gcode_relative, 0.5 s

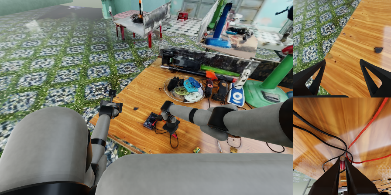R 434 -110 21, -12 -15 -98, 73 -68 2, 12. L 587 287 121, 74 15 -66, 1 -98 -21, 89. Base. Camera 64 58 739, 70 -1 -72, -1 -100 0

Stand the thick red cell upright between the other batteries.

T1 G91 G1 X-29.7 Y-4.6 Z89.3 A9.8 B-8.9 C-1.7 S5.6
M100 (base) 0.0 0.1 0.2
